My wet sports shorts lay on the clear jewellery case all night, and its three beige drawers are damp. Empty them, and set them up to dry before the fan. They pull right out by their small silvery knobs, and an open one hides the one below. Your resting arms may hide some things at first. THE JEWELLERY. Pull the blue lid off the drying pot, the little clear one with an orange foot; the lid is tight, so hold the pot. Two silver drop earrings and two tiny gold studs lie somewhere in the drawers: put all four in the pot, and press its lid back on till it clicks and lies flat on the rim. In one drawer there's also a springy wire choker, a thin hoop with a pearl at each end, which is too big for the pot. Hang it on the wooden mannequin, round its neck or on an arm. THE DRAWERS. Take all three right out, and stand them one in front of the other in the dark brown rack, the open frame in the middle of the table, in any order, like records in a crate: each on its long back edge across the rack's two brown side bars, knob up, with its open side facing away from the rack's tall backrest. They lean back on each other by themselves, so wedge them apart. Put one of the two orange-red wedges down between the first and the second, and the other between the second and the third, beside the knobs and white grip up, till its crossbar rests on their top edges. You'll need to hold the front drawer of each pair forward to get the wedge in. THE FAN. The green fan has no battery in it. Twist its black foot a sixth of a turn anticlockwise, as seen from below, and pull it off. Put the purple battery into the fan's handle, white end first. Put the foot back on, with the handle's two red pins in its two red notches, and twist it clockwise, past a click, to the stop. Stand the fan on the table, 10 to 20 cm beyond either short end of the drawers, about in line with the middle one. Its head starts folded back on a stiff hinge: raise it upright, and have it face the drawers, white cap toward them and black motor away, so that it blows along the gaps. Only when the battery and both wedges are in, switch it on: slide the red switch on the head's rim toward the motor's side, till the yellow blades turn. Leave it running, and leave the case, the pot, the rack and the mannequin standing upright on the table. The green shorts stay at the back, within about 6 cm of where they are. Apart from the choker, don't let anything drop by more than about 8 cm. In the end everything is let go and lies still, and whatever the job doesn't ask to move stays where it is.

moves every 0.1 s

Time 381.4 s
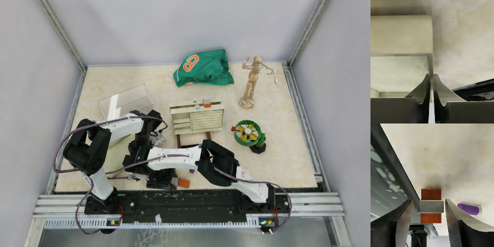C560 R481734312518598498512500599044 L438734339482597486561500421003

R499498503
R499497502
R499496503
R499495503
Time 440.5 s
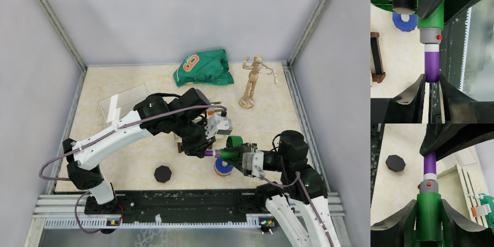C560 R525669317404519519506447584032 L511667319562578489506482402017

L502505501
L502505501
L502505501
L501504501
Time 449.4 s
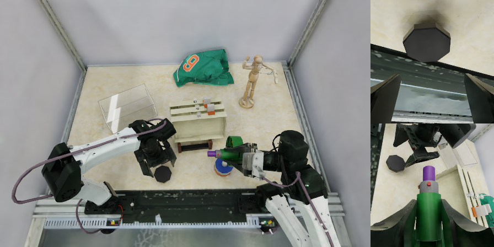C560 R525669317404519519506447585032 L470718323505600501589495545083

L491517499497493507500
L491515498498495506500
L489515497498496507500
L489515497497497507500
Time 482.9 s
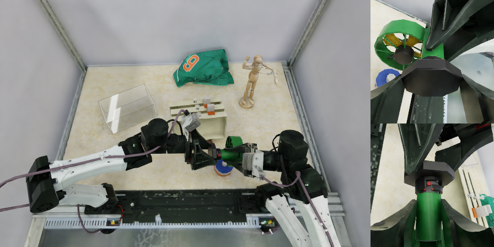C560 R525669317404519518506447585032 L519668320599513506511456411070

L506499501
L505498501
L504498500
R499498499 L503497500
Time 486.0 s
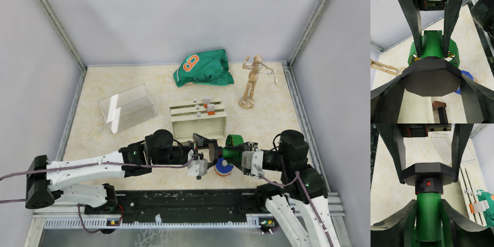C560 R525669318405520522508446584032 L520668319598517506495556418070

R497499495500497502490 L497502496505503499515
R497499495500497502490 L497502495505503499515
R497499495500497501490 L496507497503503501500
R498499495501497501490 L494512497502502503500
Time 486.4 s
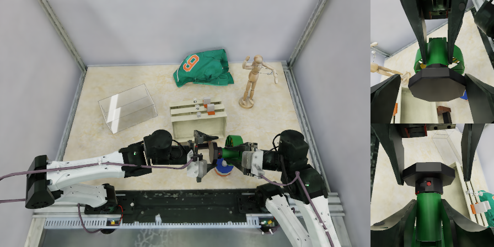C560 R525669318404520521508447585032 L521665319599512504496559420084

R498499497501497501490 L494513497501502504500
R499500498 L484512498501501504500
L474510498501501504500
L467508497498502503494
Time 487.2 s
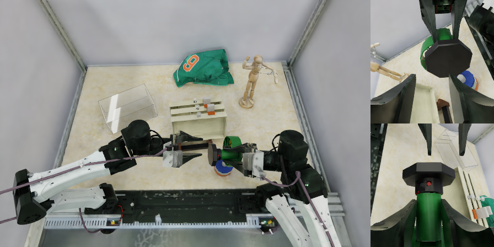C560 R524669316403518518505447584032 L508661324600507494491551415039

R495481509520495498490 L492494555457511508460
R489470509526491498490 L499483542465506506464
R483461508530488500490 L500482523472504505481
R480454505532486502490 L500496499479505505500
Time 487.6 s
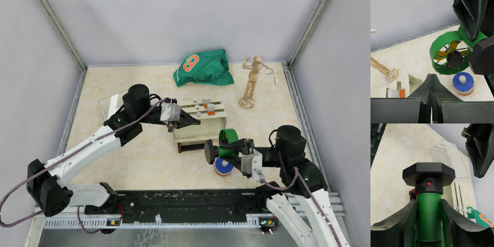C560 R521664317402517510496433574032 L508654340599506490489528405000

R481453505532488503490 L500505492484504505500
R484456506527491504490 L499512495487502506500
R485460505522492504490 L499514497489501506500
R490470506516496503490 L499514499491501506500
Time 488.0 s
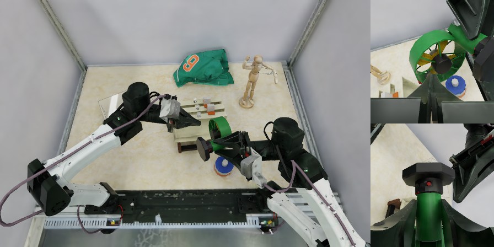C560 R516655318401514500489420559032 L508653339599506487486522403000

R494478504511499502490 L499513500492501505500
R498483503509501502490 L499512500493501505500
R500485502507502502490 L499508500495501503500
R500485504507502502490 L499503500
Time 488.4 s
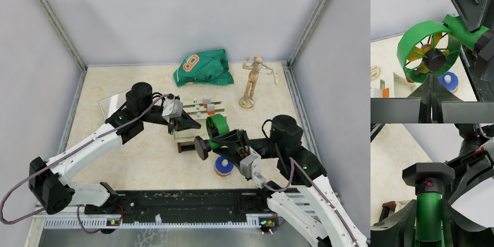C560 R515654318401513498488418556032 L508657338598509485484515402000

R500486504507502502490
R500487503506502502490 L499497501
R500492503504502501490 L500497501
R500497502 L500498501
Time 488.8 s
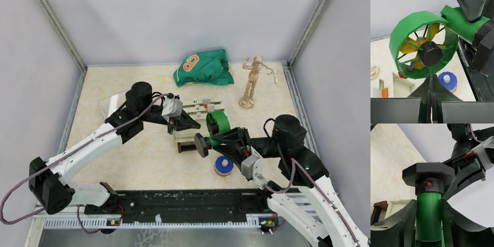C560 R515651318401511500490415551032 L508656338598509485484514402000

R500500502
hold
hold
hold
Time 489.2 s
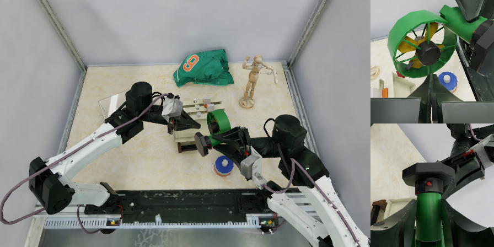C560 R515651319401512501491414551032 L508656338598509485484514402000

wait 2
L509502500500498498500
L518504499499497497500
L526506501498495496500
L531511502497494497500
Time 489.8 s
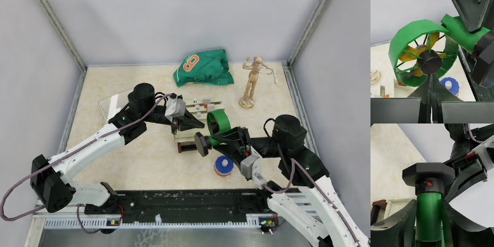C560 R515651319401512501491414551032 L512655337599506485485515402000

L530512507497494498500
L528510511498494499500
L526507512499495499500
R500500498 L528503512500496499500
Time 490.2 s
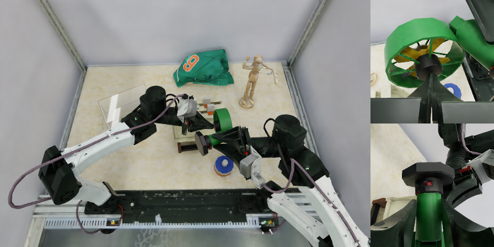C560 R515651319401512503491415551032 L520659340599506488487512402000

R500499497 L529499510501497499500
R500499497 L530497507501497499500
R500499497 L530495504501497499500
R500499497 L529493502501497499500
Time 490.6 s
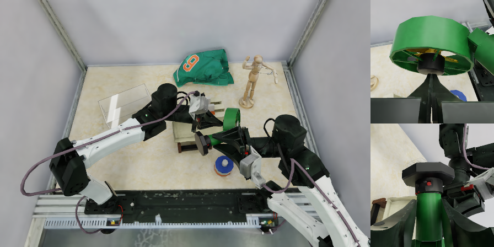C560 R515651319401512503491414551032 L527659342599507489488511401000

R500499497 L529492498501497499500
R499500497 L528491496
R499502499 L527489491501499499500
R500503500 L526487486501501498500
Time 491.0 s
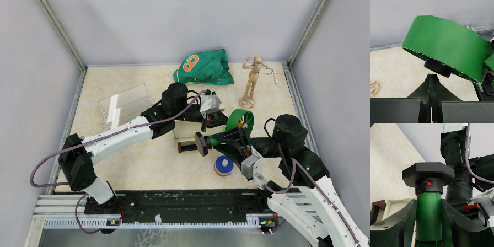C560 R515650318401511500491414551032 L535658342599507491490512401000

R500503501 L519489487
R500503502 L512491489
R500503503 L507493492
R500503503 L506493492
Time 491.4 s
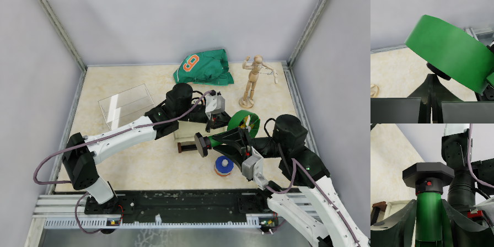C560 R515650318401511499490414551032 L537657341599507491490512401000

R500503503 L498495493501503498500
R500503503 L489496495501504498500
R500503503 L481498498501505498500
R500503503 L476500500501505498500
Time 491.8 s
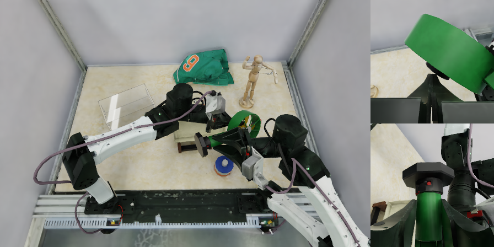C560 R515650318401511499490414551032 L537657340599506489488512401000

R500503503 L473501501501504498500
R500503503 L474499503
R500502502 L477499505501500499500
R500502501 L480501506
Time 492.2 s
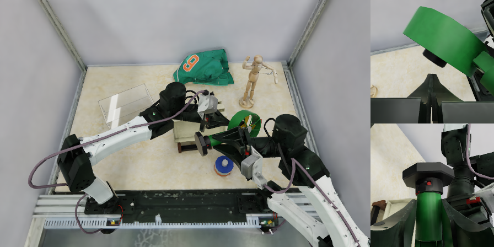C560 R515650319401511501491414551032 L533656341599505486486512402000

L481504507501498500500
L481506508
L481506508500497500500
L483503507
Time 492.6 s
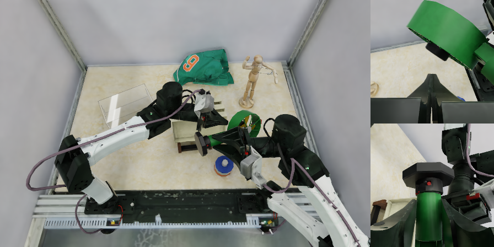C560 R515651319401512501490415551032 L530657342599505487487512402000

L485502506
L488501504
L489502503
L489503503
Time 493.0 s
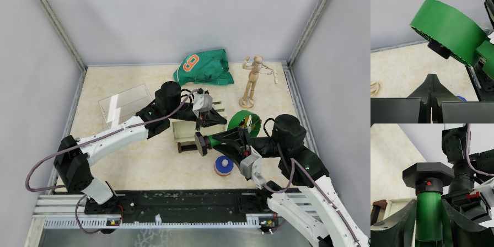C560 R515651319401512501490415551032 L530657343599505488487512402000

L489503503
L490502503
L494500502
L498500500
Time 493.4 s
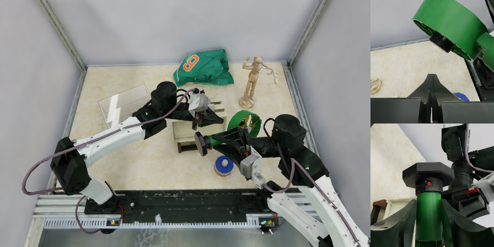C560 R515651319401512501490415551032 L527657343599504489488512401000

hold
L500502500
L500502500
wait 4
R509508504498506497490 L491500501
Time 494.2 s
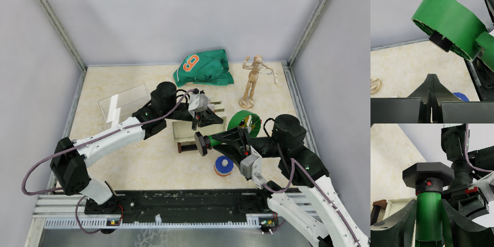C560 R515651319401512501490415551032 L527658343599505489488512401000

R517516509496512493490 L482500502
R534536519492524484490 L470501505499496502514
R548554529489535476490 L464501507497492503508
R556559529486538472490 L451507515493479507517
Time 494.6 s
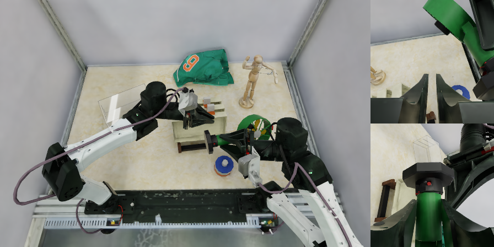C560 R523660324405524520492420559032 L518657345600505494493512401009

R559556524485537471490 L441516523488467511508
R560549519484534471490 L432521527484459512523
R560543516484532472490 L427522528482456512516
R560541515482530472490 L425524526482457511518
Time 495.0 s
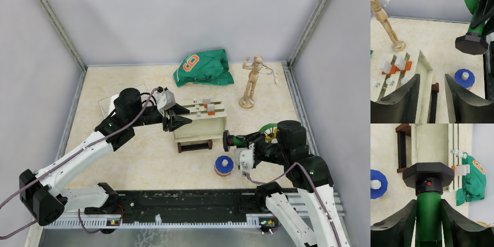C560 R539675331426552543496432573032 L497657350596511527526504404033

R561541514480529471490 L424526524481457510508
R561539512479527471490 L429525519482461508505
R561536511479527471490 L433523515483464507500
R562534509478527472490 L447519511487472505500
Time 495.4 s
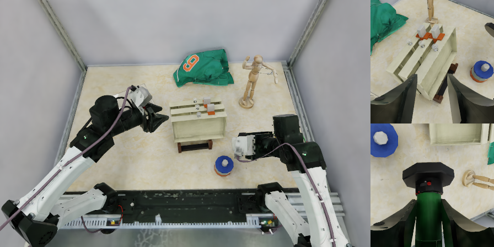C560 R554688336455577545501450587032 L476658354580518557559497419039

R562533507478527473490 L459517508489478504500
R562532506477529475490 L476517506491486504500
R561532504476530475490 L487517505492491504500
R561532503475530476490 L494515505493494503500
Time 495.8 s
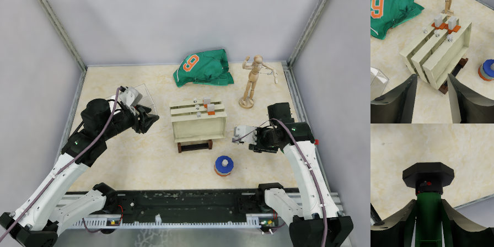C560 R569700341484594531513471595032 L469660354572522566568494427039

R561532504475531475490 L496512505495496502500
R562530506477532475490 L497510505496497502500
R563529506478532473490 L497509505496497502500
R560528506478530474490 L498508504496497502500
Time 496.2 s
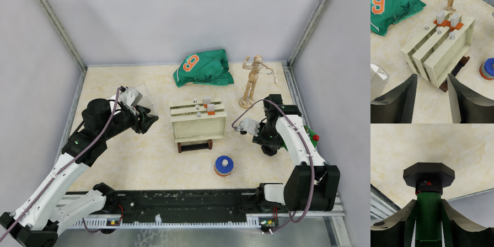C560 R583714345508599506534491594032 L469661355570525566570493429039

R558527506479529474490 L499506503497498501500
R548522503481523478490 L500502502
R540517498482518482490
R529503492487512487490 L500498500
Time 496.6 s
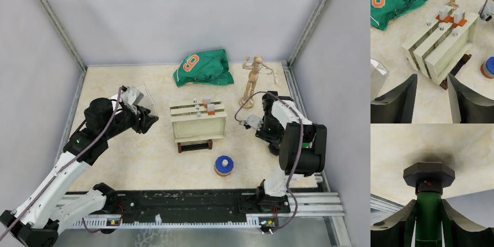C560 R593725351521597489551499586032 L468663356569527567571492430039

R521493487490508490490 L501498500
R516486482492505491490 L501498500
R514485480491504492490 L500498500
R513486480491503493490 L500498500
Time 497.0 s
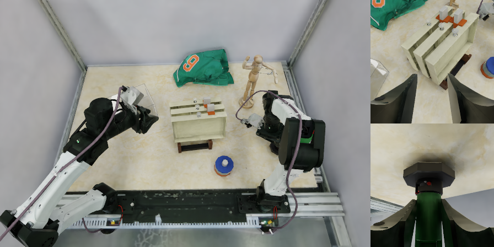C560 R595726353523597488553497585032 L468663356569527567571492430039

R513486480491503493490 L500498500
R512487479491503494490 L500498500
R509489479490502495490 L500498501
R504492480491501497490 L500498501
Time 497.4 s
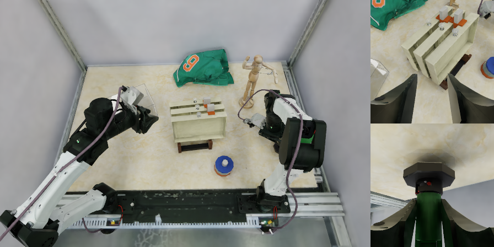C560 R598724351528595486555496583032 L468663356569527567571492430039

R501494484492500499490 L500498500
R499497488494500500490 L500498500
R498498492496500501490 L500498500
R498499496 L500498500
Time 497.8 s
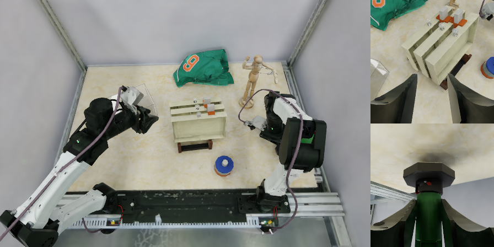C560 R598723348529594480556501583032 L468663356569527567571492430039

hold
L500498500
L500498500
L500498500
L500498500
L500498500
hold
R499505501500499500490
R498510501
R499513502500498500490
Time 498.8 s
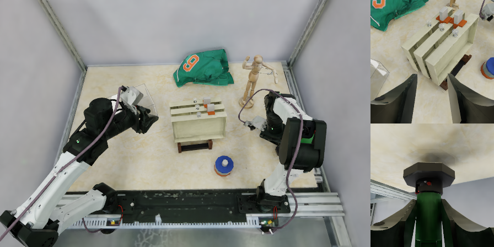C560 R598723348529594480556501583032 L468663356569527567571492430039

R499516502
R499518501500498500490
R499520498498497500490
R498520496497497500490
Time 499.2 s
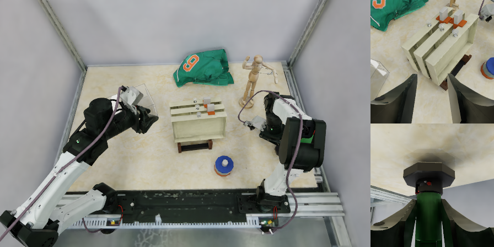C560 R598725349529594482556499583032 L468663356569527567571492430039

R498520496496497500490
R498516496496497500490
R498513497497497500490
R498511497497497500490
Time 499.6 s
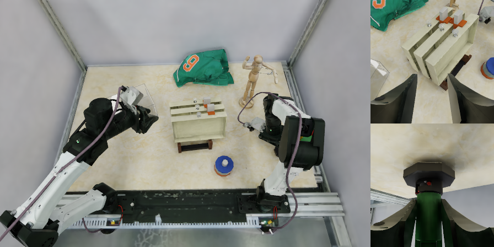C560 R598727348529594481556500583032 L468663356569527567571492430039

R498510497497497500490
R498510496497497500521
R498510496497497500521
R498509497497497500520
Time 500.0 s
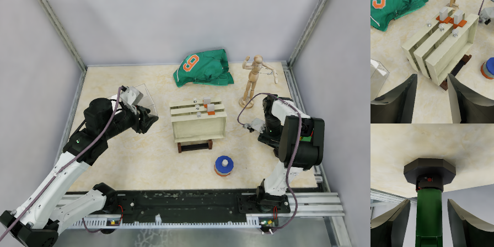C560 R599727347530593480555500584051 L468663356569527567571492430039

R497508499498498501500
R497507501
R497504501
R498502501
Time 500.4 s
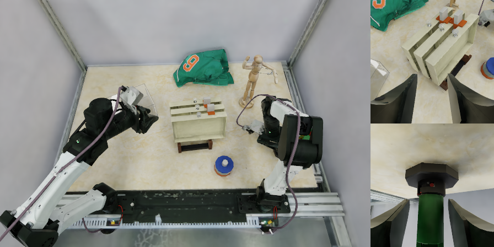C560 R598729347531593479554502584052 L468663356569527567571492430039

R498501501
R498501501
R498501500
R498500500
hold
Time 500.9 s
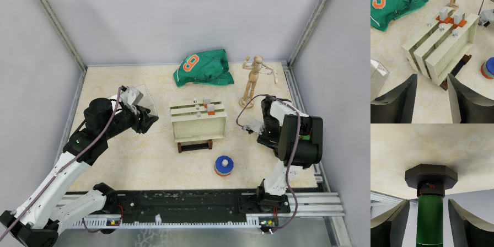C560 R598729347531593479554501584052 L468663356569527567571492430039

hold
hold
hold
hold
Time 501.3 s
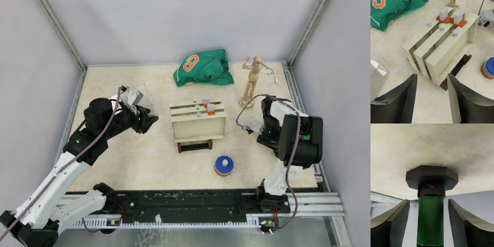C560 R598729347530593479554502584052 L468663356569527567571492430039

hold
R492496505
R484493511
R475489515500501501500
R471487516501504501500
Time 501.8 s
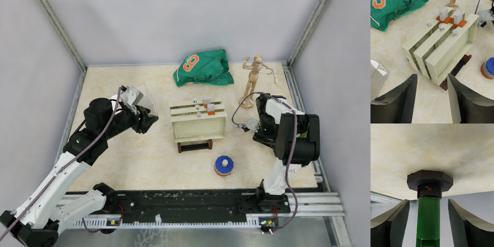C560 R593728351530594481551502586052 L468663356569527567571492430039

R472477512507509507500
R473467509513512513500
R478450508522516519500
R480433511530518523500
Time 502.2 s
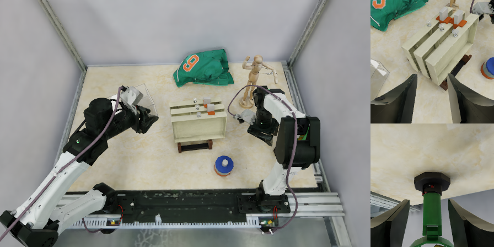C560 R585720356518598491556497583052 L468663356569527567571492430039

R488421511534522523500
R496418508534526523500
R504422503531530521506
R509426500529533520506
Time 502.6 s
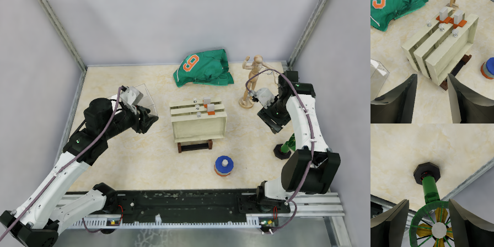C560 R585696359501597524576484563055 L468663356569527567571492430039

R513432496528535519507
R515436492528537518500
R516444484527538516500
R517448480527539515500
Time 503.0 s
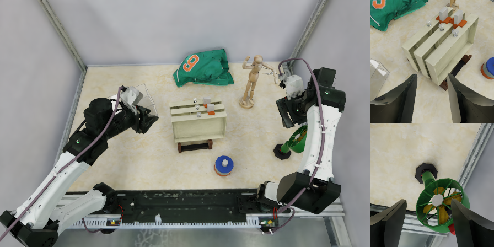C560 R592679355502588547595484527060 L468663356569527567571492430039

R517458474524540514500
R519465470522541514500
R517481470517541517500
R515495470513540521500
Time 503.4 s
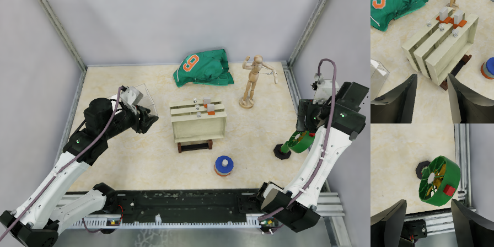C560 R599669345516579560598493483060 L468663356569527567571492430039

R510513475509537526500
R507523480507534529500
R505527486506528525500
R505525489505523520500
